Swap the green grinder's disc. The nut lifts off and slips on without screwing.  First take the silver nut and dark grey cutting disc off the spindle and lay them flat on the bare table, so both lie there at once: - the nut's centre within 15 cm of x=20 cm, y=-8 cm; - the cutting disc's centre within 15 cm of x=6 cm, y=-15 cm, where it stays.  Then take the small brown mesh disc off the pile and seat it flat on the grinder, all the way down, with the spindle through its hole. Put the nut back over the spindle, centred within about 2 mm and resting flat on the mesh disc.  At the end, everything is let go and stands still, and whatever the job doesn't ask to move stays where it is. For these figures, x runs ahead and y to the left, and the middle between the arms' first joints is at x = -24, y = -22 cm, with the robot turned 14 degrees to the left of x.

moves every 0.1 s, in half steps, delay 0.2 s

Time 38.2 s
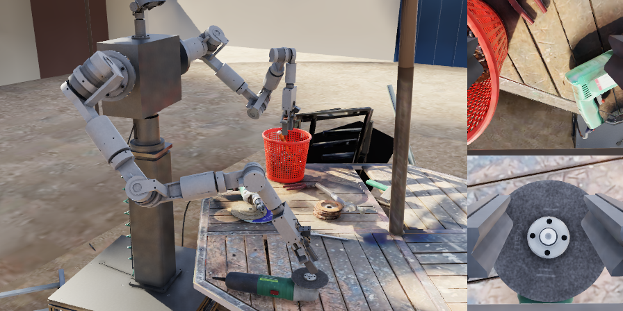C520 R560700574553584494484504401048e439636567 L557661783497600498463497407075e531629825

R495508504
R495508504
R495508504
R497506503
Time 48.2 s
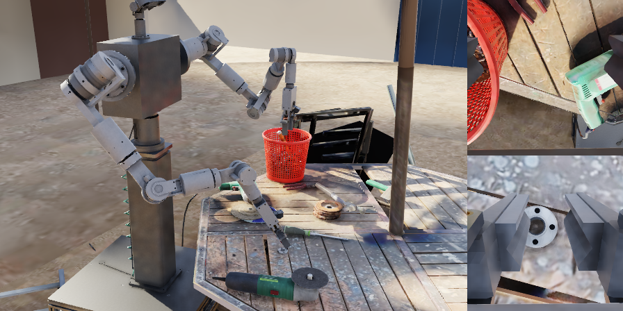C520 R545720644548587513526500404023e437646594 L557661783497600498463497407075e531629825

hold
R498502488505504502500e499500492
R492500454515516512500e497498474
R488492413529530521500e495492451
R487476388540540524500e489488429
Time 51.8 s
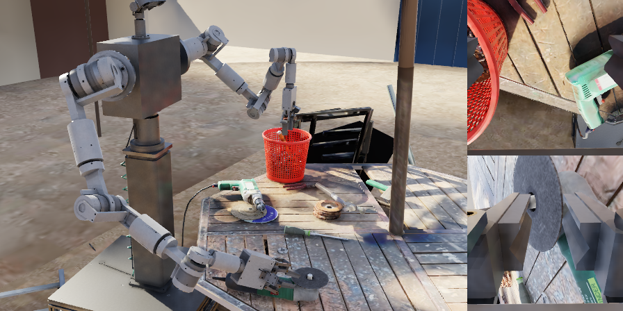C520 R544705564575550544458587474022e414644563 L557661783497600498463497407075e531629825

R512512509
R515512512
R517512511
R515512512
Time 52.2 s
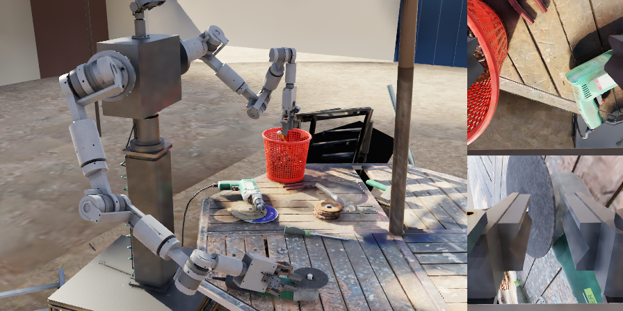C520 R546708566575549544458587474022e417644564 L557661783497600498463497407075e531629825

R515512512
R508498505
R503486501
R499484498
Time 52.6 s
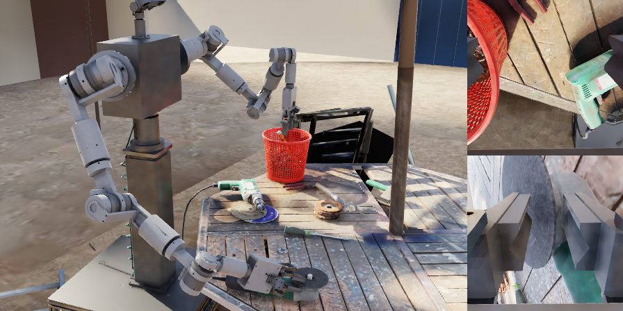C520 R549710568575549544458587475022e420643566 L557661783497600498463497407075e531629825

R499484498
R502486499500500500495
R503488503500500500495
R505488502500500500491
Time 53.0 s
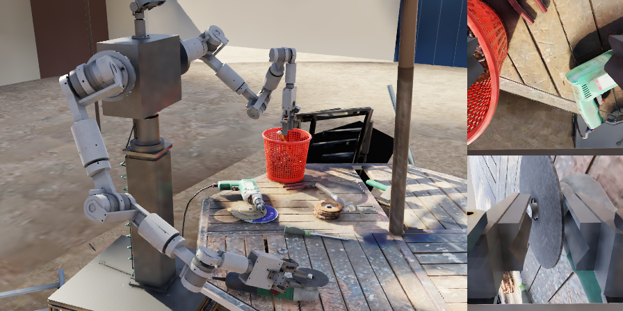C520 R550706568576549543458587475021e419643565 L557661783497600498463497407075e531629825

R505488502500500500493
R505490502500500500493
R507488502500498500495
R507488502500498500495
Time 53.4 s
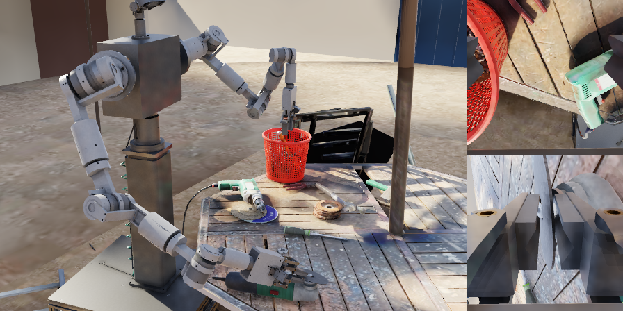C520 R551704568576549544458587476008e419643565 L557661783497600498463497407075e531629825

R507488502
R503494501
hold
R498492501
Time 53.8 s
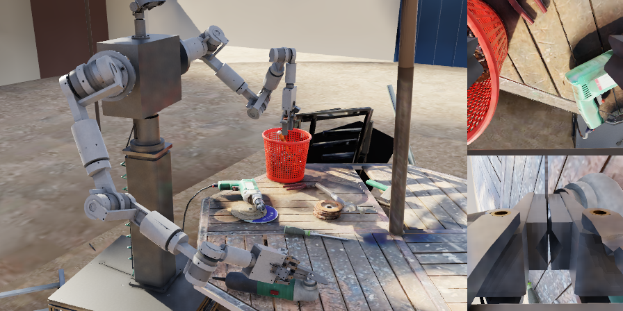C520 R551702569575549544458587475002e419643564 L557661783497600498463497407075e531629825

R498482501500502500506
R496480499
R496482499
R495478504
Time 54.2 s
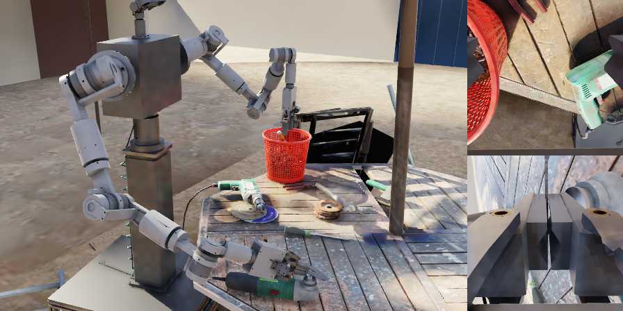C520 R552699569576548544458587476002e418643564 L557661783497600498463497407075e531629825

R496476508
R496482508
R497490503
hold
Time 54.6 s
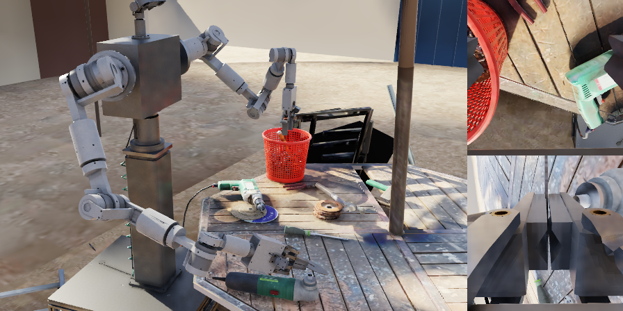C520 R551694570576548544458587476002e416643563 L557661783497600498463497407075e531629825

hold
hold
R470530604498474505500e503510520
R378580829495416508500e502534571
R397562764498434505500e501528561
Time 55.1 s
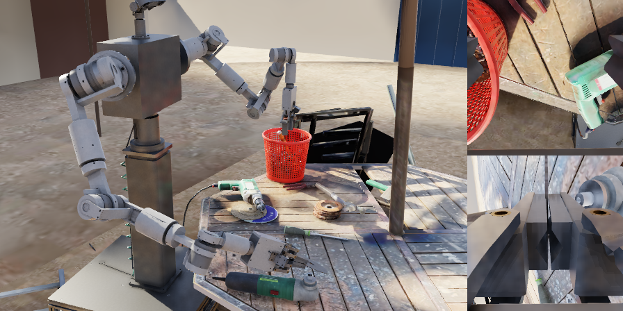C520 R549695574574549546458587474002e415644565 L557661783497600498463497407075e531629825

R348544786501424504500e497528573
R384528699500444500500e499518551
R391514664503452501500e498516547
R441506579499474498500e499506522
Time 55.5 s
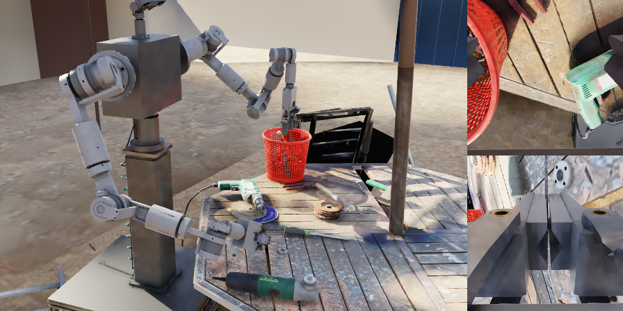C520 R523707632539553575476585453001e415649576 L557661783497600498463497407075e531629825

R478502533502490499500
hold
hold
hold
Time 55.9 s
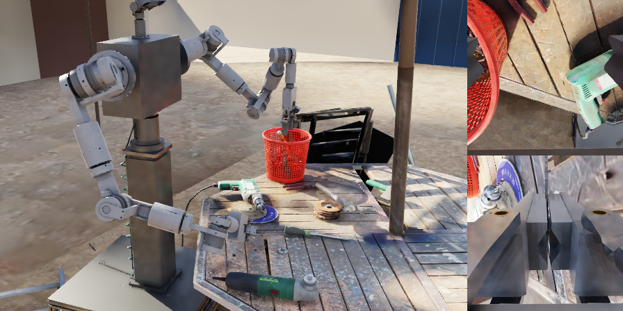C520 R512709647526553581484585450001e415651581 L557661783497600498463497407075e531629825

hold
R500504500
R499508503
R501510502
R500510500
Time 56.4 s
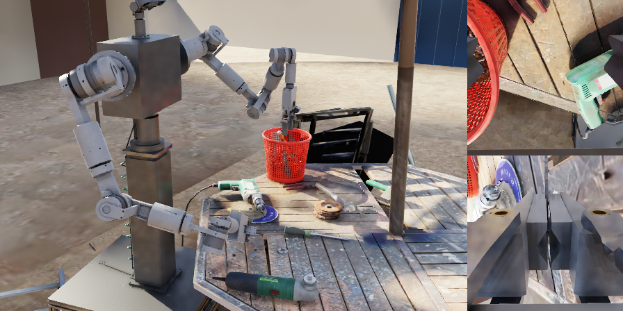C520 R512710647526553581484585450001e415651581 L557661783497600498463497407075e531629825

R500510500
R501510502
R501512502
R501510502
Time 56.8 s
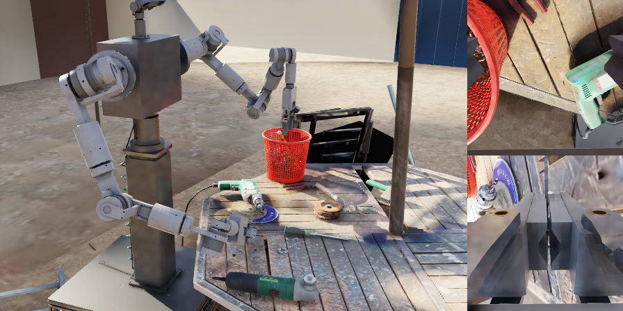C520 R512712647526553581484585450001e415651582 L557661783497600498463497407075e531629825

R501510502
R503510501
R500510500
R501510502
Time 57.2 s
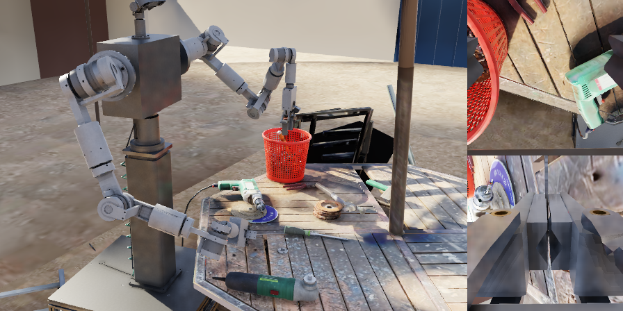C520 R512714647526553581484585450001e416651583 L557661783497600498463497407075e531629825

R501512502
R501510502
R499512498500502500521
R501514496500500500521
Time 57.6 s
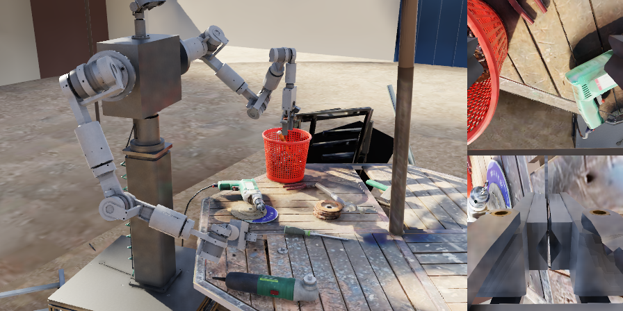C520 R513716648526553581484585450001e416651583 L557661783497600498463497407075e531629825

R501514496500500500517
R501512496
R499512496
R499514496
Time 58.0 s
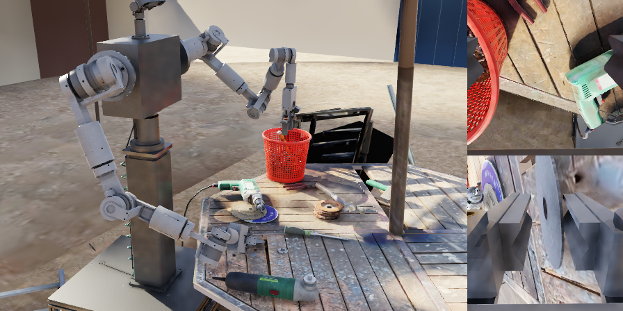C520 R512719647526553581484585450021e417651584 L557661783497600498463497407075e531629825

R501512496
R501512496
R501512496
R501512496
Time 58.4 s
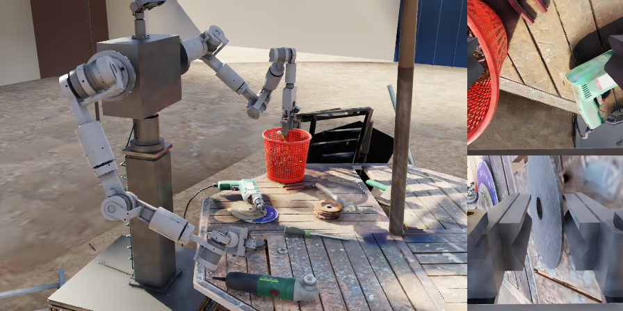C520 R512722646526553581484585450021e418651584 L557661783497600498463497407075e531629825

R498508490
R495502485
R493500481
R493502481
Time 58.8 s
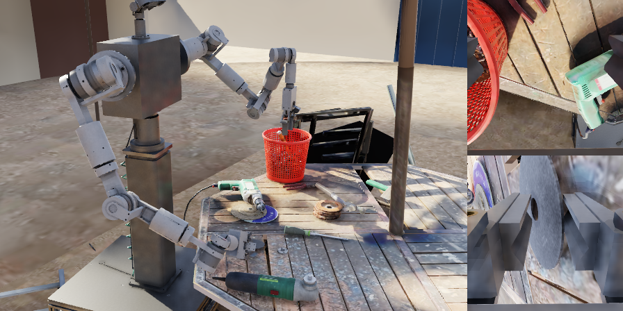C520 R512724645526553581484585450021e418651584 L557661783497600498463497407075e531629825

R493502481
R491502482
R491502482
R493502481
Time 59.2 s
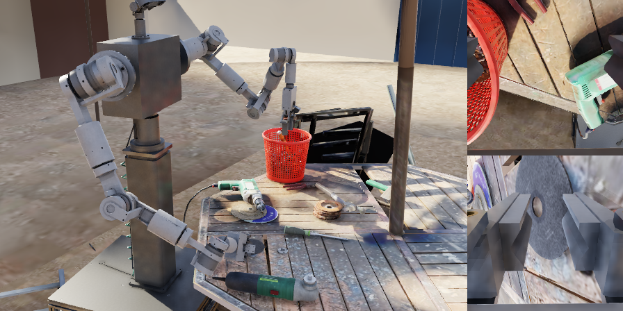C520 R511724641527553581484585450021e418650582 L557661783497600498463497407075e531629825

R496494489
R499484496
R500480500500500500531
R499478498500500500531
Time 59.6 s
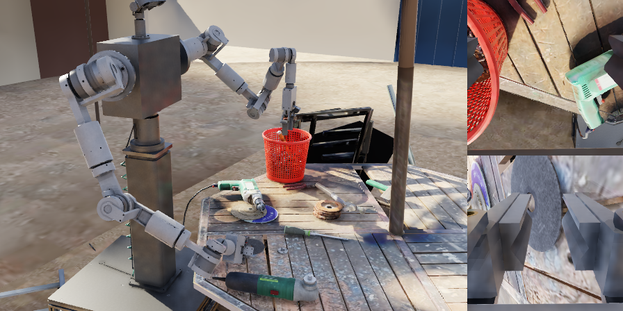C520 R510723638527553581484585450021e417650580 L557661783497600498463497407075e531629825

R498476505500500500522
R499474509500500500505
R498474511
R498476511
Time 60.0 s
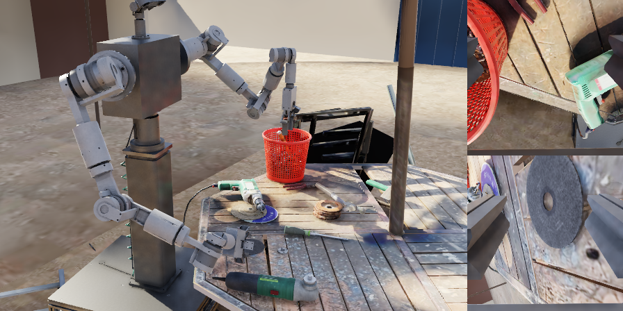C520 R510718639527552581484585450052e415650579 L557661783497600498463497407075e531629825

R498476511
R499486504
hold
hold
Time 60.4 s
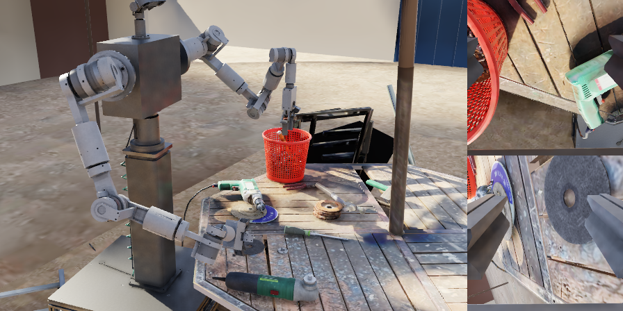C520 R510712641527552581484586451052e413651579 L557661783497600498463497407075e531629825

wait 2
R497504510499498503500e505500502
R488508538494490506500e514502514
R477514572488482508500e526502531
R470516600484478510500e533504545
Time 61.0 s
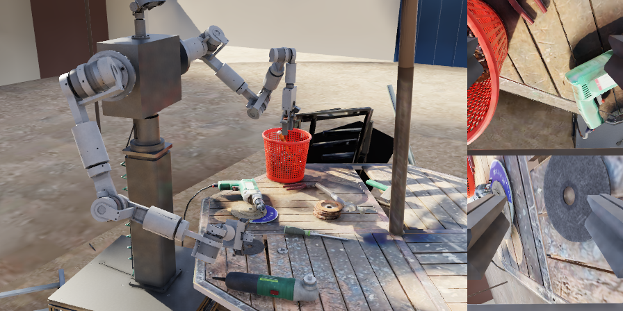C520 R509713642525553581483585449052e414651580 L557661783497600498463497407075e531629825

R464520613476474511500e542502557
R464518617469470509500e552498566
R472512610463472503500e556494573
R484506597457476498500e554488578
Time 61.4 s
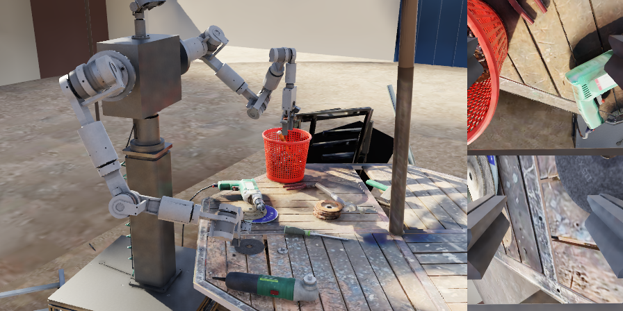C520 R502718663507566575486575435052e421651590 L557661783497600498463497407075e531629825

R499496581454480491500e555484582
R518482568455484482500e552478579
R534470558458490477500e546476575
R545458548461496474500e540474571
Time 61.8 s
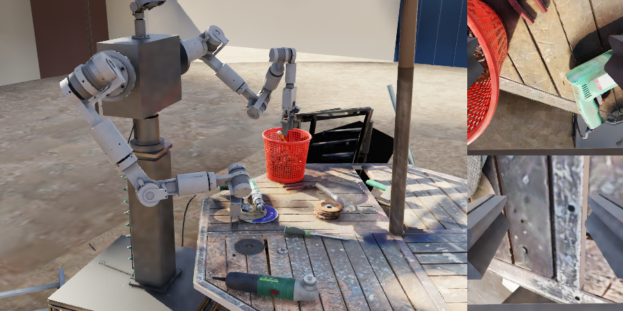C520 R499719682499586550498550414052e432649605 L557661783497600498463497407075e531629825

R548448540468500471500e533474562
R546446532475502473500e525478551
R537456525484502478500e518482538
R522472515491500486500e510490522
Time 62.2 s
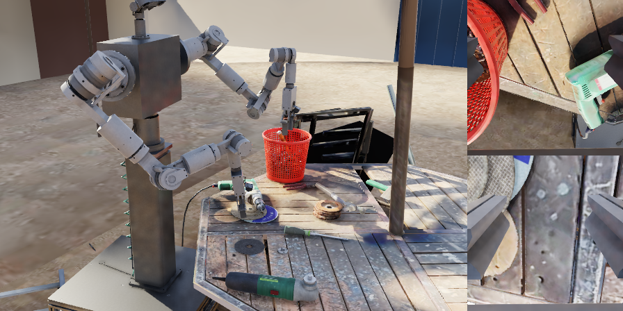C520 R508710691515595526506525403052e440644619 L557661783497600498463497407075e531629825

R508488505496500495500e505496509
hold
hold
hold
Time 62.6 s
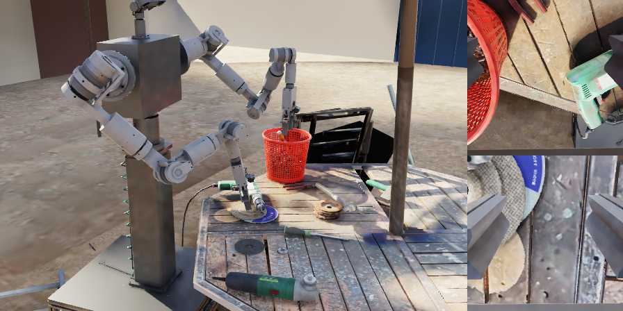C520 R512705693523595520507519402052e442642623 L557661783497600498463497407075e531629825

hold
R501508504499500496500e494502502
R508530510493502488500e483508511
R514552522487502477500e469514520
R515560537486500467500e458518526
R512550557489494457500e450520526
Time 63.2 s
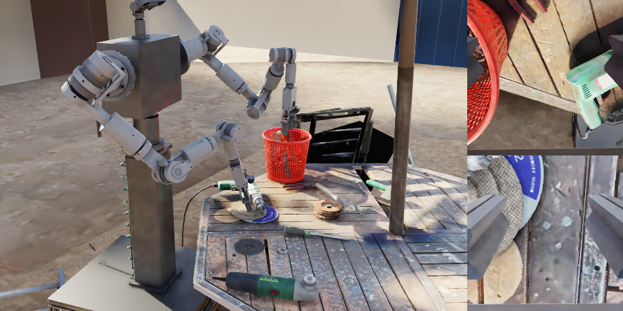C520 R514709695529594516507515401052e440643625 L557661783497600498463497407075e531629825

R504534575493486456500e448520527
R493518586496480459500e452516526
R486506579501480468500e461512521
R487500553501486480500e474506511
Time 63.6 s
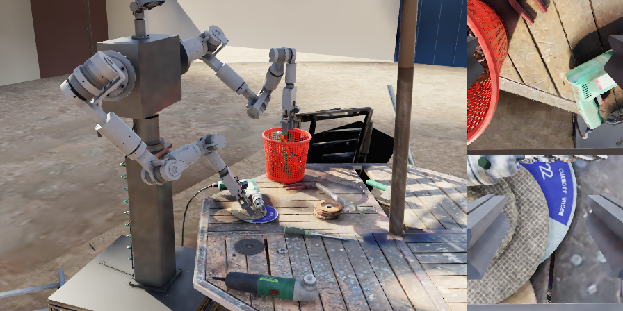C520 R516718707555582512515505401052e431646630 L557661783497600498463497407075e531629825

R493498522499494492500e491502505
R498500505
hold
hold
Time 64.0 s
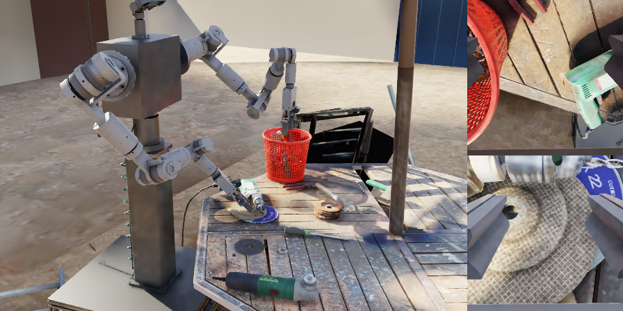C520 R514718716564575517523502403052e426648633 L557661783497600498463497407075e531629825

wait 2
R503500501
R505502502
R506504504
R506504504
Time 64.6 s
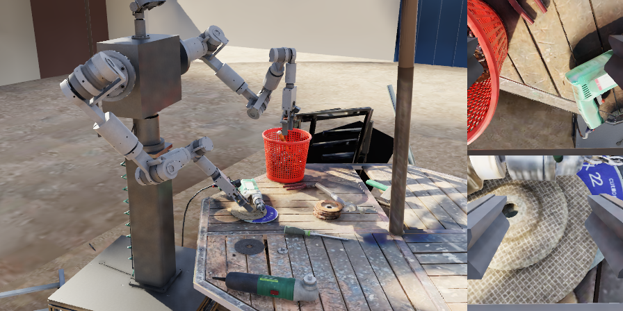C520 R514719716564575517524502403052e426648633 L557661783497600498463497407075e531629825

R505502502
R503502503
R503504501
R503504501
